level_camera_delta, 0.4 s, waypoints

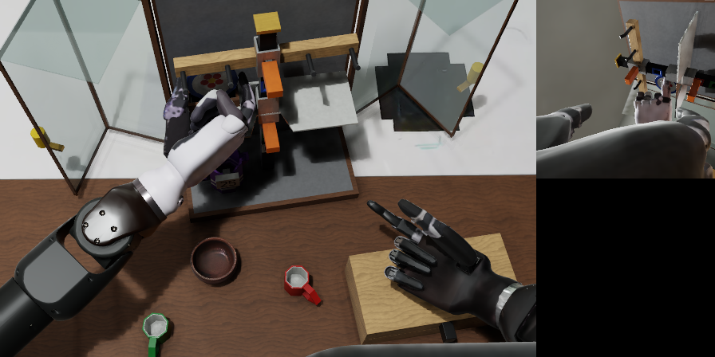R 141 676 319, -57 -52 64, -27 85 45, 76, tips -26 75 167, -27 169 169, -36 102 114, -47 103 106, -63 105 95. L -71 645 469, -15 -14 98, 98 8 17, 61, tips 14 94 156, 12 174 153, 27 113 100, 43 111 100, 65 111 101. Camera 858, 0 89 46, 100 0 0

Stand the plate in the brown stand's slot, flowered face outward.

R501500501500499501505t500501500i500499500 L499502504500500500483t500500500m500500500
